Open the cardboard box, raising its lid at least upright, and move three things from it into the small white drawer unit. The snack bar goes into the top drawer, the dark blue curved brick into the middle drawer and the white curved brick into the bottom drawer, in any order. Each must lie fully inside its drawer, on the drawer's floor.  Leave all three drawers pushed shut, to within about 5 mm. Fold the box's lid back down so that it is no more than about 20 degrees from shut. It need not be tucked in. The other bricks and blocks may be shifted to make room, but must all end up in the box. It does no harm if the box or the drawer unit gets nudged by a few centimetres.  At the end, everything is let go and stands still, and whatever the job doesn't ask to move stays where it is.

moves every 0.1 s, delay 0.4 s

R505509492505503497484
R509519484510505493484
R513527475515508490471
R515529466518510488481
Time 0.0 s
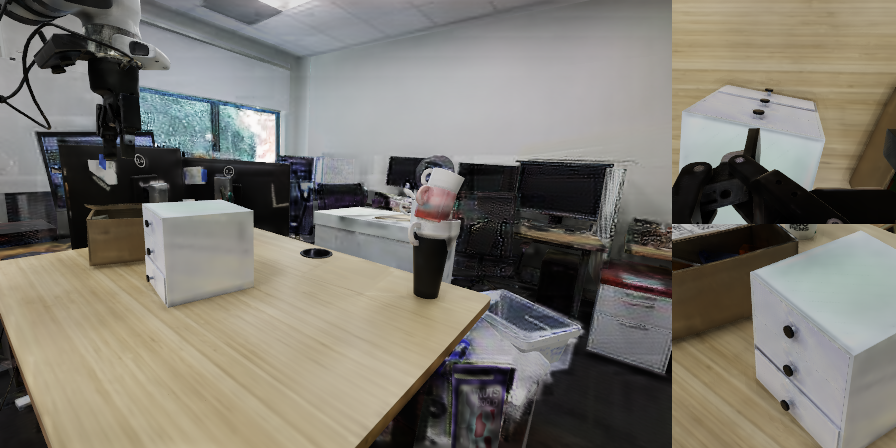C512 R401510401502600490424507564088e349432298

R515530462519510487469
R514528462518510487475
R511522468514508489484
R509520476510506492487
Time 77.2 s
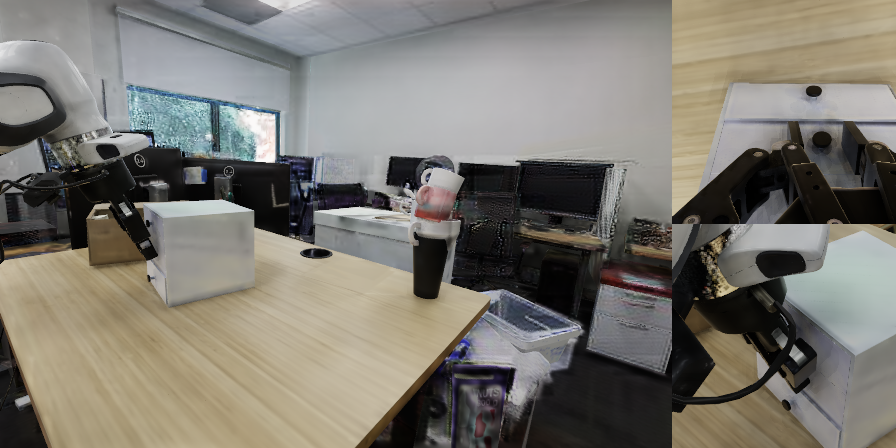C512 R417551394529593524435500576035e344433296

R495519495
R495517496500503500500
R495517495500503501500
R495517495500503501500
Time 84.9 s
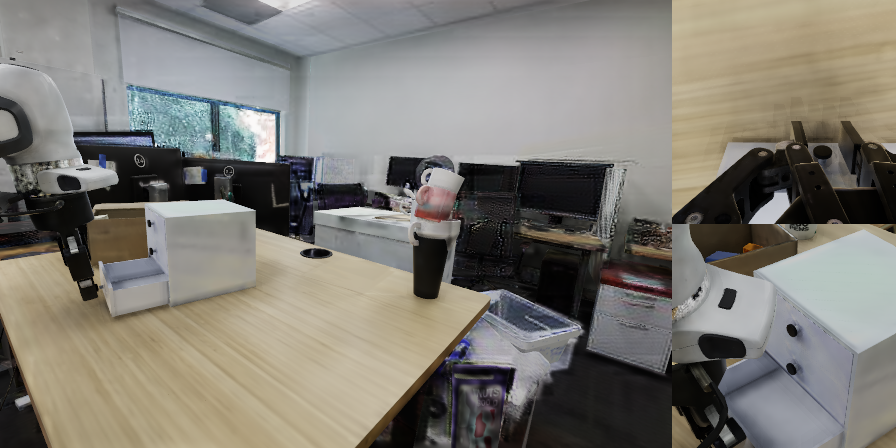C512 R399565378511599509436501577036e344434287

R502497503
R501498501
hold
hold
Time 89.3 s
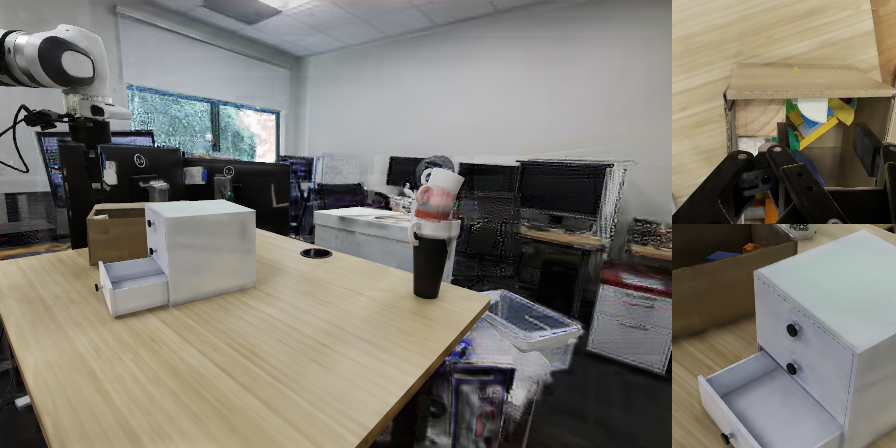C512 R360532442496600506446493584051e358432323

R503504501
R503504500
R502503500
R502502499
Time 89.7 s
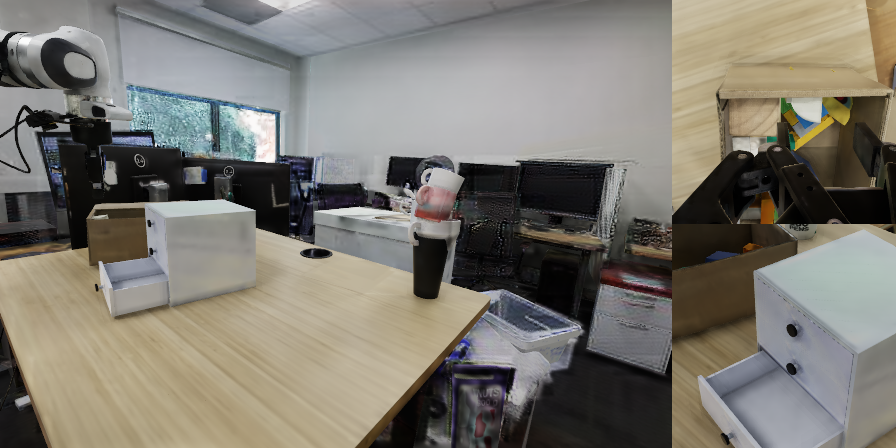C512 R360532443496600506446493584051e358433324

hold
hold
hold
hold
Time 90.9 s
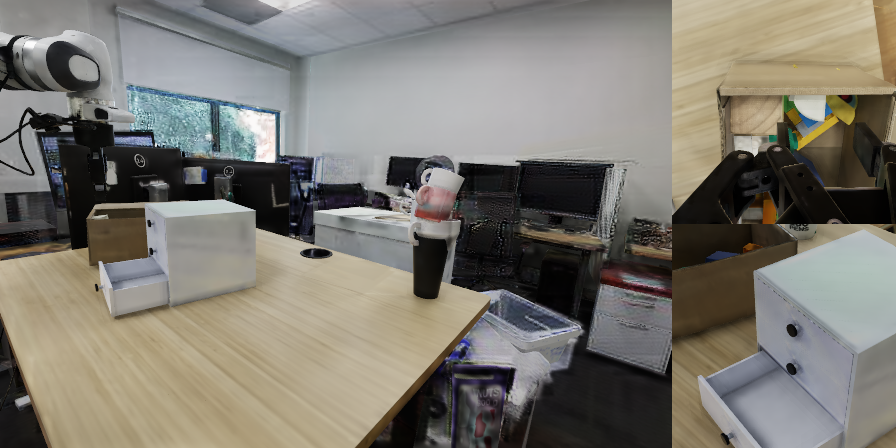C512 R361534443497600504446495584051e359433326

R500518501
R500515501
R499513501
R499513500
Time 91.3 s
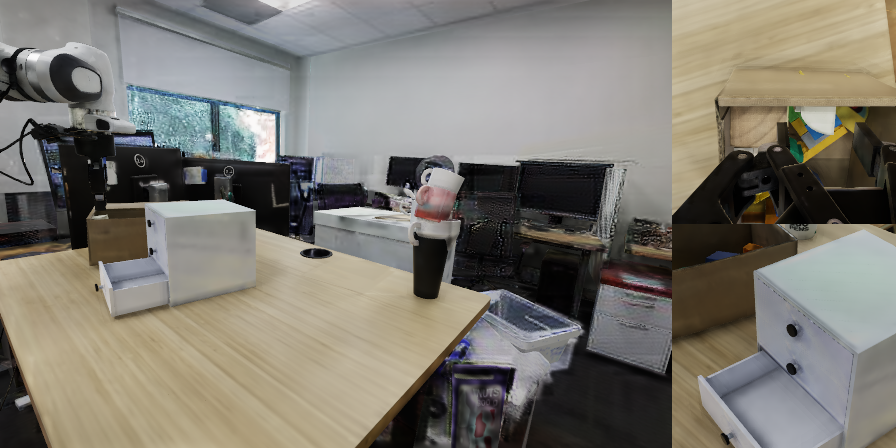C512 R361540442497600502445497584051e360434328

R499514500
R499513500
R500511501
R500508501
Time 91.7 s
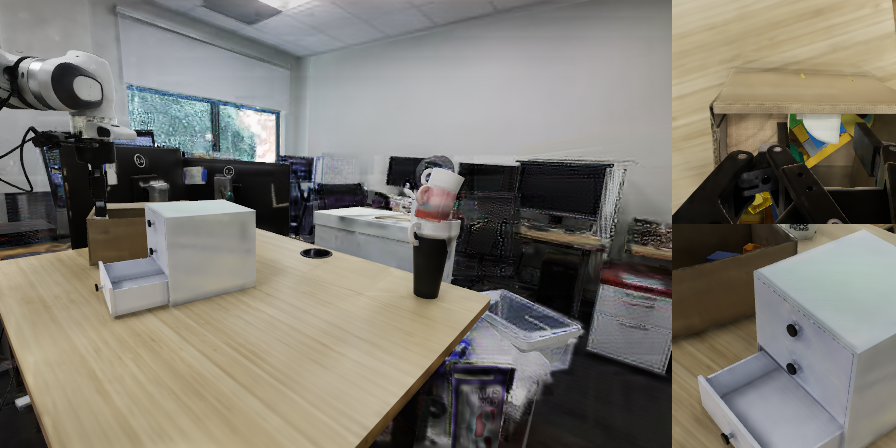C512 R361544442497600502445496583051e361434330

R500506501
R500505501
R500505501
R500505501
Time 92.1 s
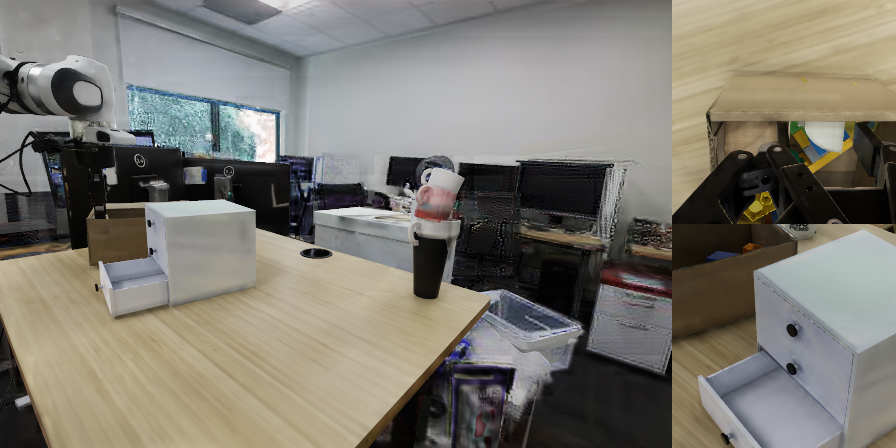C512 R361546442497600502445497583051e361434330

R500504500
R500502499
hold
hold
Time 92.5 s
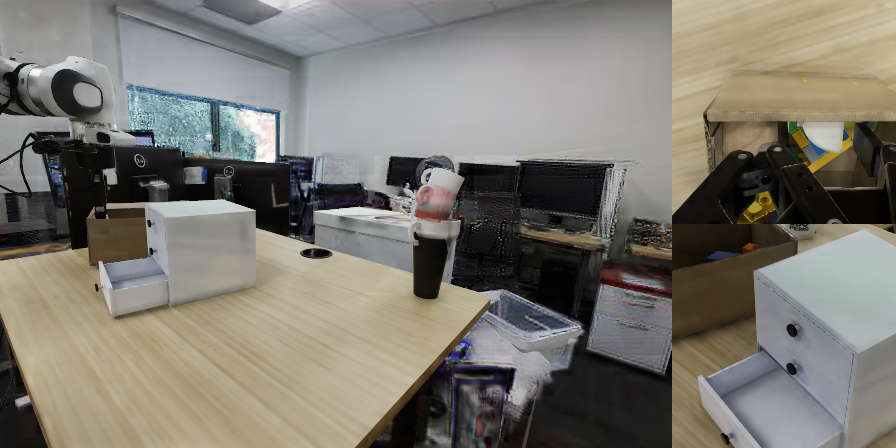C512 R361547443497600503445496583051e361434330

hold
R500499498
R500499498
R500499498
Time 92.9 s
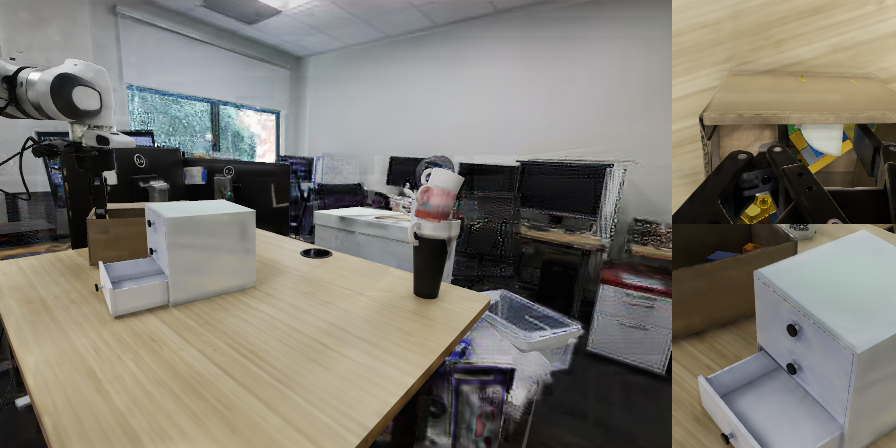C512 R361548443497600504445495583051e361434330

hold
hold
hold
hold
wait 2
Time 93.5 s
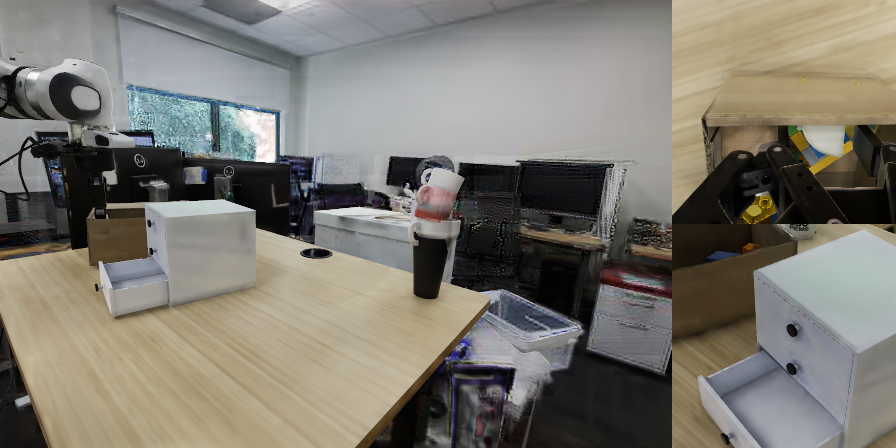C512 R361548442497600504445495583051e361434330

hold
R501500501500500500460
R501500501500500500460
R501500501500500500460
R501500501500500500462
R501500501500500500470
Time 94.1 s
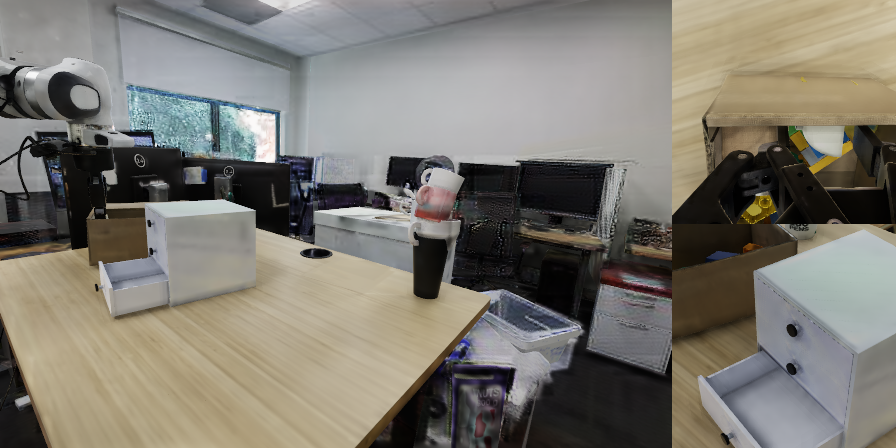C512 R360547442497600504445495583048e361434330

R501500501500500500472
R501500501500500500472
R501500501500500500472
hold
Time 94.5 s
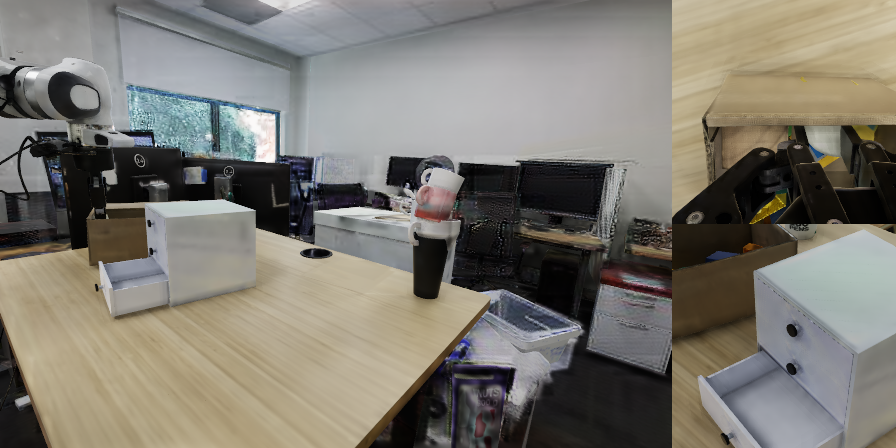C512 R360547442497600504445495583028e361434330

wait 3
R500480500
R500460500
R499441500
R497429498
R495446496
R494467495498499503490
R494487495497499504490
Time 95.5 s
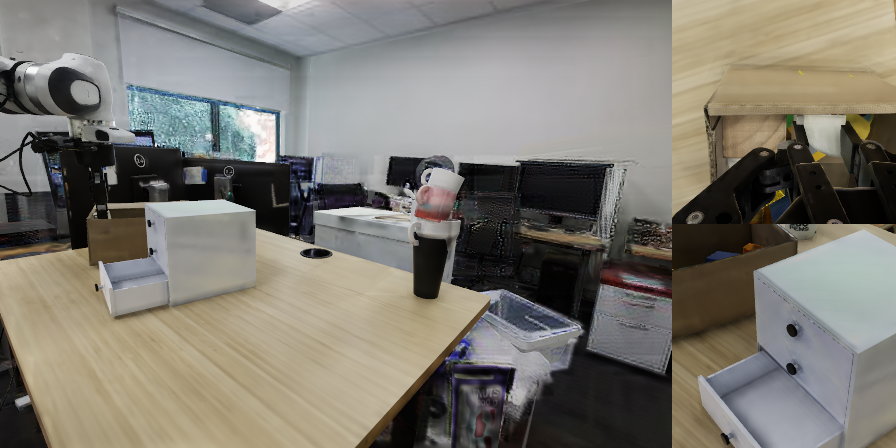C512 R362541443498600506445495583028e360434327

R494498496497499504490
R494500497497499504490
R493500498498499504490
R494499499498499504490
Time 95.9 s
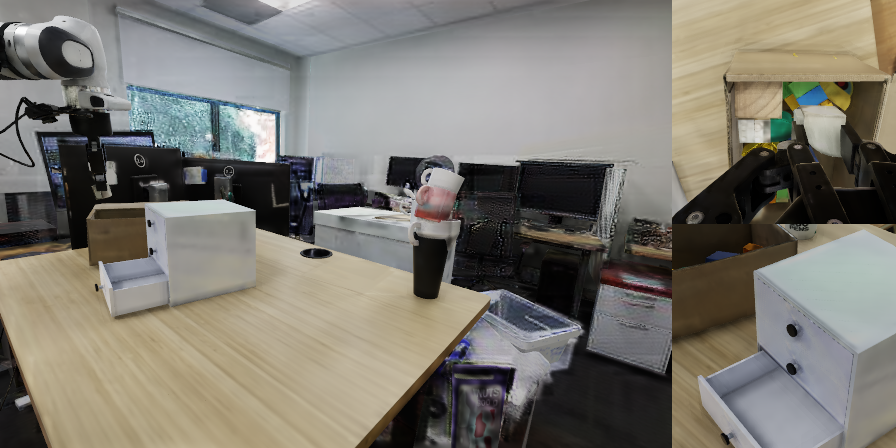C512 R362528443501600507445495584028e358432323

R496499501499498503490
R498499502
hold
hold
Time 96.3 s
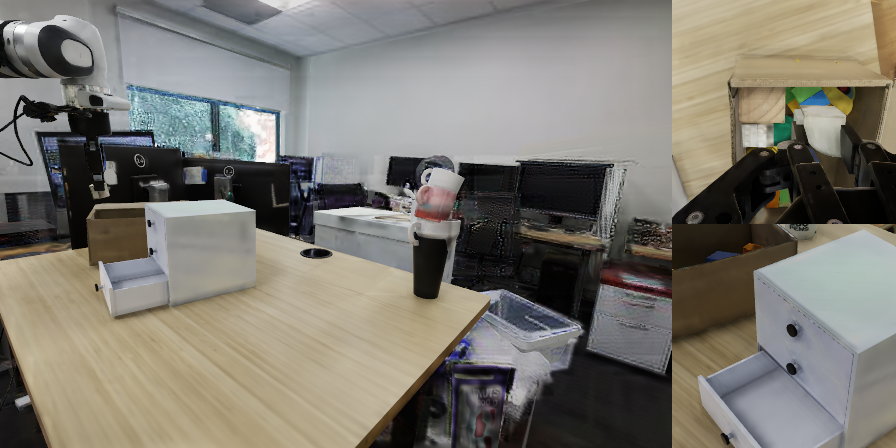C512 R361528442499600505446495584028e358432323

hold
hold
hold
hold
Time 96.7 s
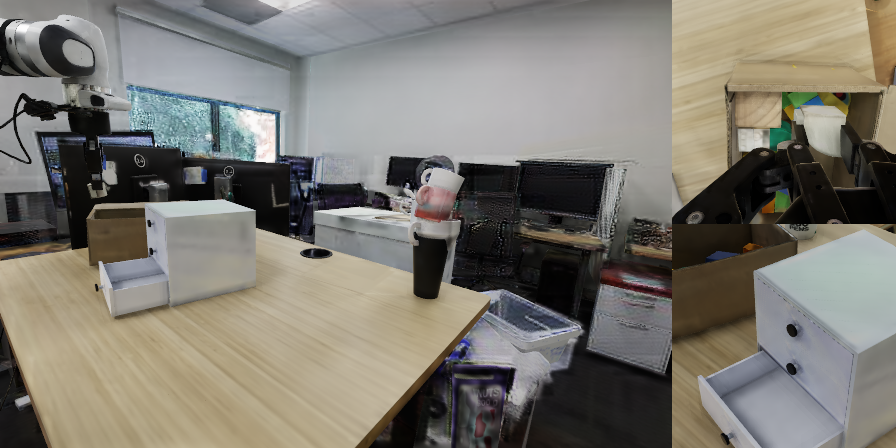C512 R360527443497600504444495583028e358432323

hold
R509498488500500499490
R519496476500499498490
R527495465501499497490
R523495468501499497490
R524495462502499496490
R525495458502499496490
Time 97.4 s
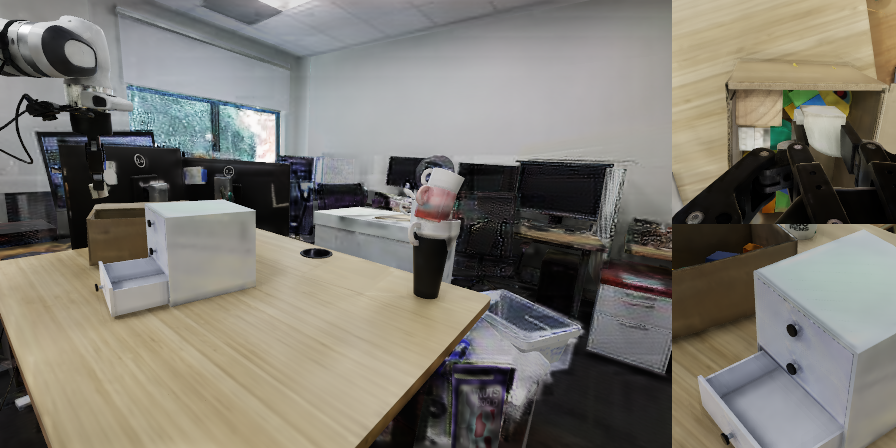C512 R361527442497600504444495583028e358432323

R529496453502499495490
R523497461502499496490
R524497460502499496490
R526497459502499496490
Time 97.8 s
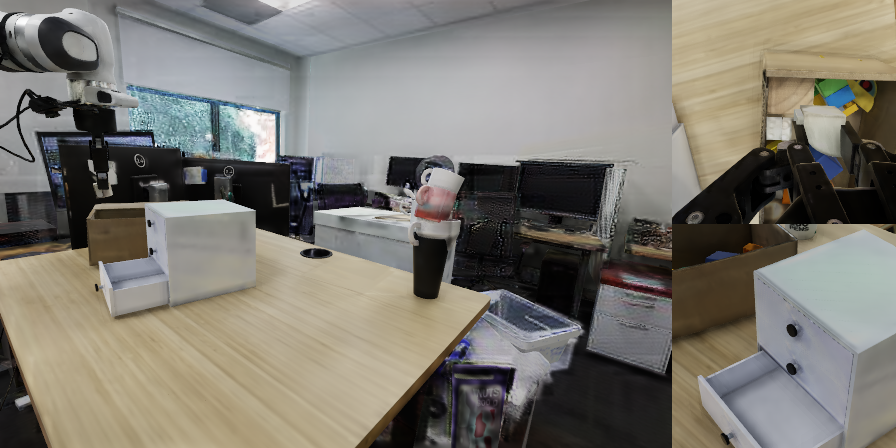C512 R368526436498600504443496582028e356431317

R530497455502499496490
R524498464502499496490
R524498462502499496490
R525498460502499496490
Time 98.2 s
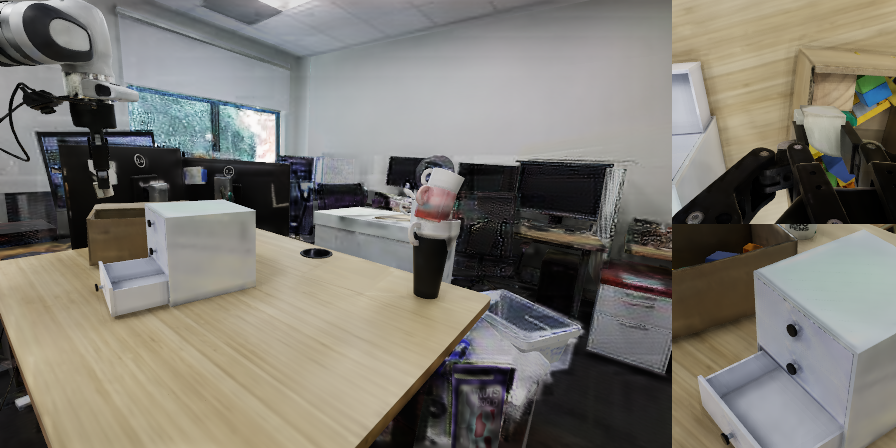C512 R376524425501600504441497581028e353431308

R529498455502498495490
R524499463502499496490
R525498461502499495490
R527498460502499495490
